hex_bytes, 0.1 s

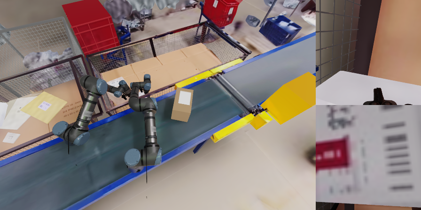R -143 1479 1051, -8 97 -23, -44 17 88, 88. L -273 1466 975, 37 91 -19, -56 38 74, 0. Camera 1628, 0 85 53, 100 0 0

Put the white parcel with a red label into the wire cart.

7FD80A82B80080080000080E80E828800800800FEC
